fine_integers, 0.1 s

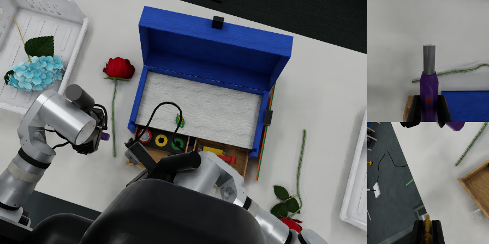R 140 114 151, -23 61 -76, 75 -39 -54, 13. L 241 271 117, 1 -2 -100, 100 9 0, 21. Camera 168 -9 1071, 19 6 -98, 30 -95 0
14009,11401,15103,-21590,-11189,-1101,1282,24101,27106,11705,21100,23066,-129,2061

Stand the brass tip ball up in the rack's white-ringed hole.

16446,8787,12778,-21644,-16362,-924,0,24098,27083,11697,21097,23069,-131,0
